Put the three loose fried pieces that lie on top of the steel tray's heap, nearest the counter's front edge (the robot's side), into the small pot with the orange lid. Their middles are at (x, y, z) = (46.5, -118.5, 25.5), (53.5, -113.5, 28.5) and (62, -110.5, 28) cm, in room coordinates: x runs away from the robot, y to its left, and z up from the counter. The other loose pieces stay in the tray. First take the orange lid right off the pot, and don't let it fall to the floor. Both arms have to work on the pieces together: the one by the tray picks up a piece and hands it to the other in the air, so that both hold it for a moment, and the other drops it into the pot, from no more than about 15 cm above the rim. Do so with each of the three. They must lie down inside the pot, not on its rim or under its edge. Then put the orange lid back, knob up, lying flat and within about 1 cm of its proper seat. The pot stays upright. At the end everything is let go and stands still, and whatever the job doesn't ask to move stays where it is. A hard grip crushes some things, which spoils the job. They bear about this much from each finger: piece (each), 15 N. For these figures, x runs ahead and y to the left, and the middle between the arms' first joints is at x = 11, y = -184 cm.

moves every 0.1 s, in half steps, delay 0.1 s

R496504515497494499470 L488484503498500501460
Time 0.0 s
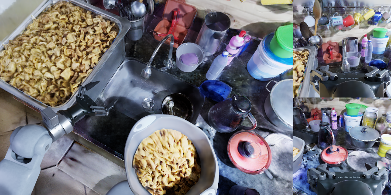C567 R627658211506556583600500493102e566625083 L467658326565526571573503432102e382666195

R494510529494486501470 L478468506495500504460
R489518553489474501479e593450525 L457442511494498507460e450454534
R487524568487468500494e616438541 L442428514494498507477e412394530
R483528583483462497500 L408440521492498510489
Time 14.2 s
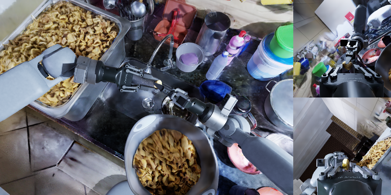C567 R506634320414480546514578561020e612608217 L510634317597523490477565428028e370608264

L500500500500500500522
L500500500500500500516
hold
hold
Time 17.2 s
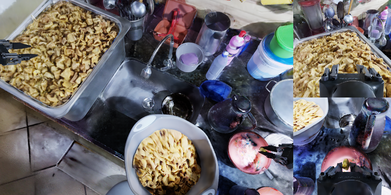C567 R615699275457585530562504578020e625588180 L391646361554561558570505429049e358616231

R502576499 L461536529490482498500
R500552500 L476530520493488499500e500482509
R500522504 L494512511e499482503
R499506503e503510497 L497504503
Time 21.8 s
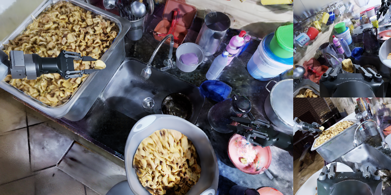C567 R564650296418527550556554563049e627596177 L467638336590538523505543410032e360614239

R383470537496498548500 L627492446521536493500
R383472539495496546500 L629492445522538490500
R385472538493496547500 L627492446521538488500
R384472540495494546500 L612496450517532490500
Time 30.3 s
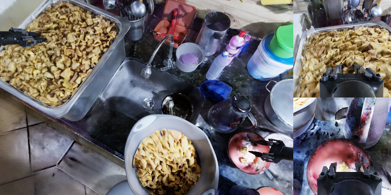C567 R616711281457585530562504578050e624596190 L390662389549563560577501436033e366610256

L500500500500500500494
L500500500500500500494
L500500500500500500494
L500500500500500500495
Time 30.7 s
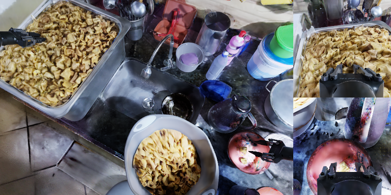C567 R616711281457585530562504578050e624596190 L390662389549563560577501436029e366610256

L500500500500500500495
L500500500500500500507
hold
hold
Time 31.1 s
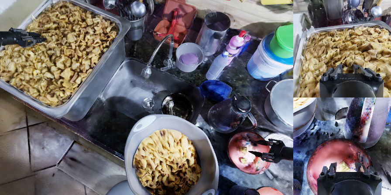C567 R616711281457585530562504578050e624595190 L390662389549563560577501436029e366610256

hold
R500480500 L500482500
R500460500 L500464500
R501426502 L514434496
R499406503 L526416490504502498500
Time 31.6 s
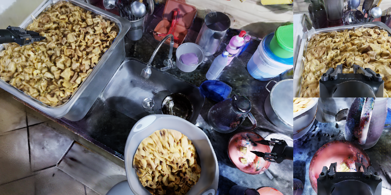C567 R616704280456585530562505578050e624591187 L390656389548564559577501436029e365611255

R488384508503502501500 L569420468511516499500
R476374511502502504500 L599438447515528500500
R453376517506508522500 L617464435518538501500
R437382525510514535500e509502452 L624476434522540501500
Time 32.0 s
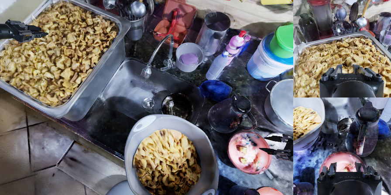C567 R611679283452581532565508576050e624584180 L406644380558559556566507425029e363613250

R423406525509516542500e512518459 L624486429521540501500
R405416533508516545500 L622488430521540501500
R392440528503514545500 L624488429522540499500
R386450531504512547500 L619490429522538499500
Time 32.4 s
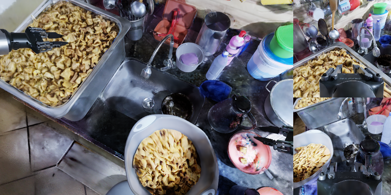C567 R593661289434561544569526568050e625587175 L430641366573551546542520412029e361614244

R382460531500508548500 L619488429521538497500
R382464531498506547500 L621486428521538497500
R380466531498504547500 L617490430521536497500
R379466530498504547500e505548529 L619488429522536494500
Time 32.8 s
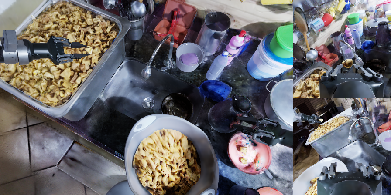C567 R570652296420534549560549564050e626593178 L454639352584543533519534408029e361615243

R379468530496502548500e502552537 L619488429521536493500
R379464530496498548500 L618488427519536493500
R380466531495496546500 L618488427521536493500
R381466533496496548500 L618488427520536491500
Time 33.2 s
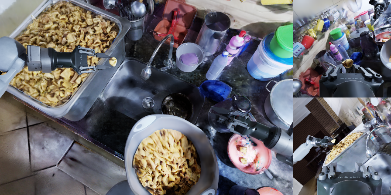C567 R547644303413506549540568561050e625603187 L478637338592534517498548412029e363613248

R382468535495494546500 L614492427518534492500
R380470536494492545500 L614494427520534491500
R394472538497494528500 L602494435517530490500
R409480536499496512500e466496573 L589496441514526491500
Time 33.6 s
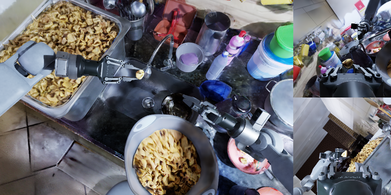C567 R524639311413483546516579560050e621611202 L500635324596526499482561422029e367610257

R437480531e471476557 L565498459510518493500
R452490520 L547498467506514495500
R479496512 L522500485502508499500
R494498505 L508500494
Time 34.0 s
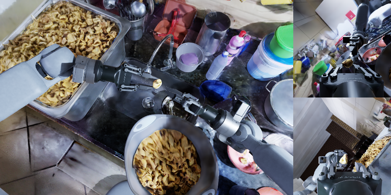C567 R515636315413481545514579560050e616610210 L510634317597524490476565428029e370608264

R499498503
hold
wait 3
R479490507500500500495
R460484514500500500495
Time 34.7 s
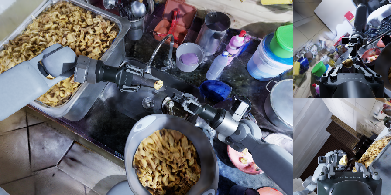C567 R514636317413481546515579560049e615610212 L510634318597524490476565428029e371608264

R451482514501498502494
R456486514501500502494e478482532
R478494510500500500494e484482523
R491500500499498498494
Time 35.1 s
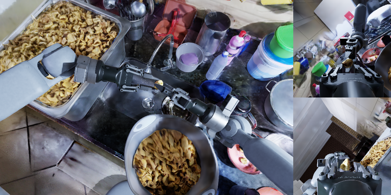C567 R506632319413480546514579560041e613608216 L510634318597524490476565428029e371608264

R502502499500500500494
R502502499500500500494
R502502499500500500494
R500502500500500500494
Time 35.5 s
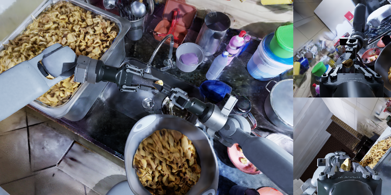C567 R506632319413480546514579560034e612607217 L510634318597524490476565428029e371608264

R500502500500500500494
R500502500500500500494
R500502500500500500494
R500502500500500500494
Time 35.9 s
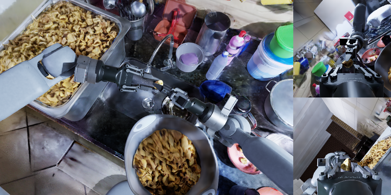C567 R506633319413480546514579560026e612607217 L510634317597524490476565428029e371608264

R500502500500500500494
R500502500500500500495
R500500500500500500495
R500500500500500500507
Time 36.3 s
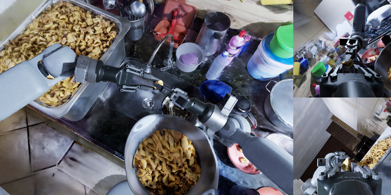C567 R506633319413480546514579560026e612608217 L510634317597524489476565428029e371608265

L498500501500500500521
L498500501500500500521
L500500500500500500515
hold
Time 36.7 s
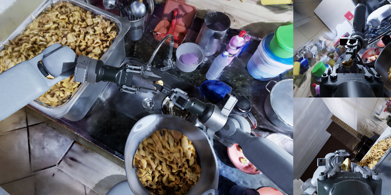C567 R506633319413480546514579560026e612608217 L510634318597524490476565428049e371608264

hold
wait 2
R518504492 L481494502
R535508481 L462490504
R565520470500502496500 L440482513
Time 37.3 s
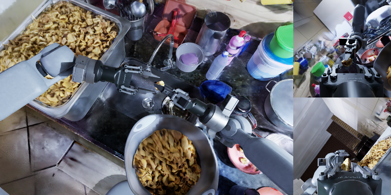C567 R509633318413480546514579560026e614607214 L506634317596524489476565428049e369609262

R583524459500502491500 L428480511
R603528456503504472500e537448428 L438482513
R611532455505506458500e536432415 L454486510
R619530458507506453500 L476492505
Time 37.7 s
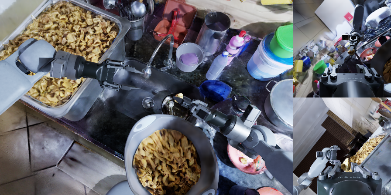C567 R528640309412495547529573561026e620600201 L494631319596524489476565428049e366611257

R619534456505504454500 L491496504
R618534461504502452500
R619536462506502451500
R620534464506498451500
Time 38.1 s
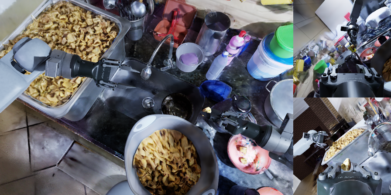C567 R552649299416525548553556564026e624589186 L493630319597524490476565428049e366611255

R622536463502496453500
R623534465502496453500e502482453
R625536464502494453500e502488457
R621536466501492455500
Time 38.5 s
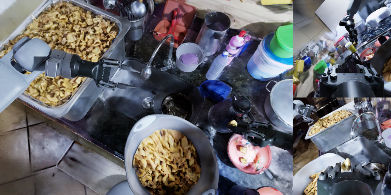C567 R577659291428553544566534567026e624583177 L493630319597524490476565428049e366611255

R619538467499490454500
R615554467497486455500
R607566468497484455500
R587588473494486459500
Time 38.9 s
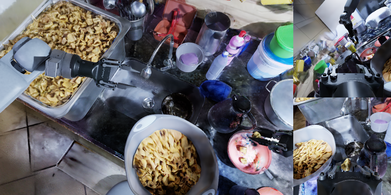C567 R600671283445575536566512574026e623581177 L493630319597524490476565428049e366611255

R571600478494486463500
R543616484494490478500e508538532
R525626488497498493500e513560529
R509616491
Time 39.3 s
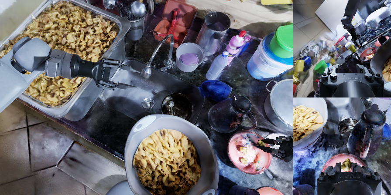C567 R610694280457585531562503578026e623585182 L493630319597524490476565428049e366611255

R504602494
R500572500
R500552500
R502522504
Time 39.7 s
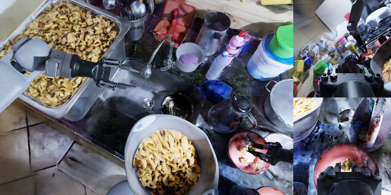C567 R611710279457585531563503578026e625593187 L493630319597524490476565428049e366611255

R498506501
hold
R499498503
hold
R499498503
hold
R499498503500500500525
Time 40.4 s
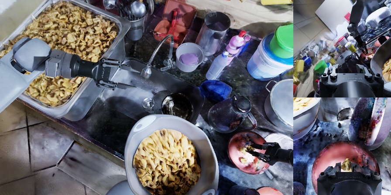C567 R611711279457585531563504578026e625594187 L493630319597524490476565428049e366611255

R500498500500500500525
R500500500500500500518
R500500500500500500505
hold
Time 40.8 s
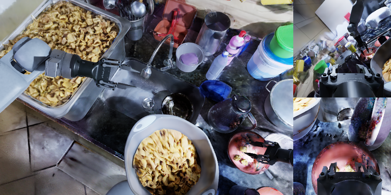C567 R611711279457585531563503578050e625594187 L493630319597524490476565428049e366611255

hold
hold
R505478496
R509456491
R528444461502498499500
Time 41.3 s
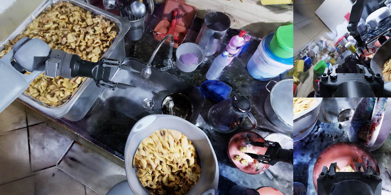C567 R612706279457585531562504578050e625592183 L493630319597524490476565428049e366611255

R541444428502496499500
R553462396502498499522
R555478382502498499522
R555494371502498499515
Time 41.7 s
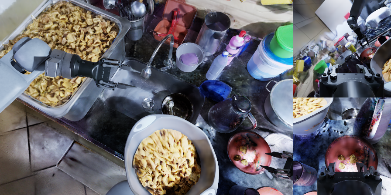C567 R621698259457585530560502580068e626589166 L493630319597524490476565428049e366611255

R556498373503498501500e496530378
R551506373503498501500e492542383
R552512374504498500500
R537526390
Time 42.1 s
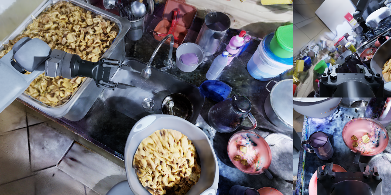C567 R632700233456585530557500582071e625595145 L493630319597524490476565428049e366611255

R530542407502500499500
R511544438
R501542464
R497524484
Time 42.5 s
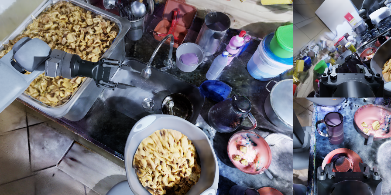C567 R636707220457585531557498582071e622601134 L493630319597524490476565428049e366611255

R497512488
R500504496
hold
R499502498
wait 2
R495514498
R491524500
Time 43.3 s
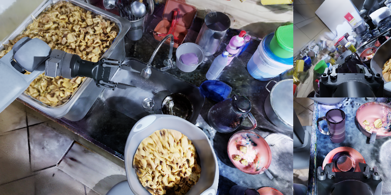C567 R636710219457585531557499582071e623601135 L493630319597524490476565428049e366611255

R487536500500498500492
R486544502500498500492
R488538499498500501494
R493528499
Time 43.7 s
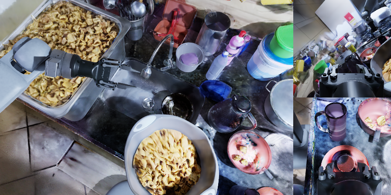C567 R633717219457585531556499583064e624601138 L493630319597524490476565428049e366611255

R498514501500500500484
R498504501500500500492
R501500502500500500484
R501498502500500500484
